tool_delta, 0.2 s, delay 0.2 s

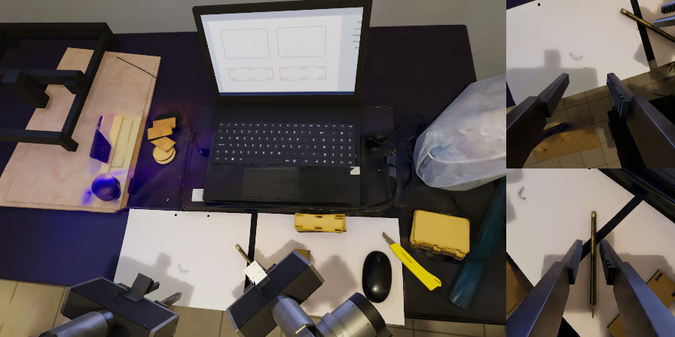R -115 763 128, -39 79 48, 77 0 63, 19. L -276 705 79, 15 93 34, 92 0 -39, 43. Camera 809, -14 90 42, 99 15 0

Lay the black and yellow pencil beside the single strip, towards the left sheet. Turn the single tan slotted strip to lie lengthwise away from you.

R502501498500501501501 L500500500500500500501
